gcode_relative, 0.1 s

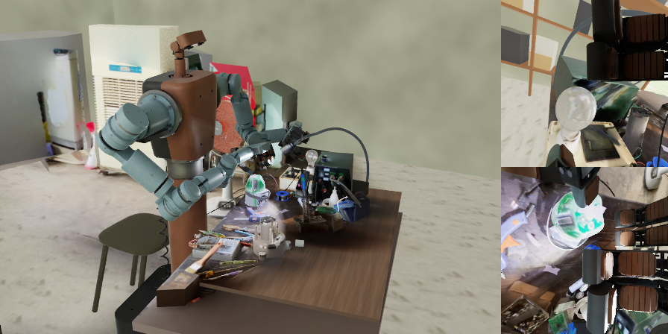R 233 168 137, 14 0 -99, -47 -88 -7, 39, tips -73 -73 108, -79 -122 115, -57 -134 113, -14 -82 62, 5 -92 53. L 366 419 144, 80 2 -60, 32 -86 40, 147, tips -81 47 121, -118 210 87, -92 222 82, -12 82 61, 8 92 53. Camera 862 -1613 842, -32 88 -34, 94 34 0

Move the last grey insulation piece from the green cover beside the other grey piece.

T1 G91 G1 X-1.0 Y0.2 Z-1.2 A0.1 B0.3 C-0.2 S72.6
T1 M100 (thumb) -0.5 2.9 2.0
T1 M100 (index) -4.6 -9.1 0.8
T1 M100 (middle) -4.4 -9.3 0.4
